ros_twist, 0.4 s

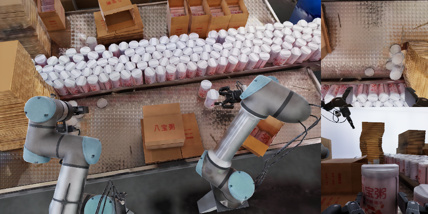R 497 -347 116, 10 99 -10, 99 -10 0, 61. L 372 360 404, 43 0 -90, 2 100 1, 87. Camera -116 70 1254, 47 -8 -88, -16 -99 0

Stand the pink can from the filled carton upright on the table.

right_twist: {linear: {x: 0.000, y: 0.001, z: -0.045}, angular: {x: -0.01, y: 0.00, z: -0.01}}
right_gripper: {position: 0.022}
left_twist: {linear: {x: 0.000, y: 0.000, z: 0.000}, angular: {x: 0.00, y: 0.00, z: 0.00}}
left_gripper: {position: 0.087}
